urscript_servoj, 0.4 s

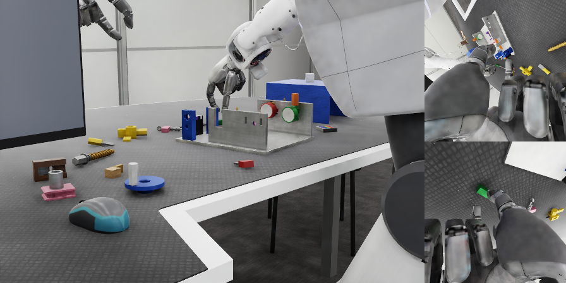R joints 100 -17 -50 60 -47 -4 -29, 596 -178 44, -1 -3 -100, -93 37 0, 28, tips -52 -78 196, -49 -113 196, -28 -79 94, -8 -80 88, 11 -86 81. L joints 157 -55 -85 90 -47 26 19, 413 305 264, -43 -50 -75, 87 0 -49, 29, tips -50 80 190, -48 119 191, -26 85 90, -5 87 85, 13 92 75. Camera -397 926 251, 67 -72 -20, -73 -68 0
servoj([1.7426, -0.3008, -0.8688, 1.0406, -0.8237, -0.0658, -0.5068]) # right
rq_move(181) # right
set_thumb([-0.052, -0.078, 0.196]) # right
set_index([-0.049, -0.113, 0.196]) # right
set_middle([-0.028, -0.079, 0.094]) # right
set_ring([-0.008, -0.080, 0.088]) # right
set_little([0.011, -0.086, 0.081]) # right
servoj([2.7327, -0.9557, -1.4919, 1.5736, -0.8225, 0.4589, 0.3343]) # left
rq_move(177) # left
set_thumb([-0.050, 0.080, 0.190]) # left
set_index([-0.048, 0.119, 0.191]) # left
set_middle([-0.026, 0.085, 0.090]) # left
set_ring([-0.005, 0.087, 0.085]) # left
set_little([0.013, 0.092, 0.075]) # left

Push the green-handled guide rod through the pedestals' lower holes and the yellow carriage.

servoj([1.7223, -0.2715, -0.9104, 0.9963, -0.7827, -0.0775, -0.4589]) # right
rq_move(174) # right
set_index([-0.048, -0.113, 0.195]) # right
rq_move(170) # left
set_index([-0.048, 0.118, 0.191]) # left
